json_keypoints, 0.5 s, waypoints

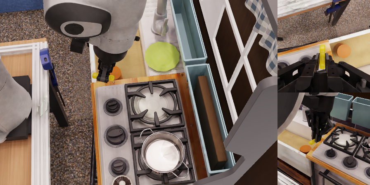R 260 37 75, -20 5 -98, 27 96 0, 12. Camera 295 -424 803, 5 48 -88, 99 -11 0
{"arm": {"points": [283.7, 30.1, 192.2, 255.8, 21.4, 74.7, 264.3, 52.0, 74.7]}}

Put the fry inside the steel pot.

{"arm": {"points": [301.2, -5.6, 226.6, 281.7, -11.5, 107.9, 284.2, 8.4, 108.2]}}
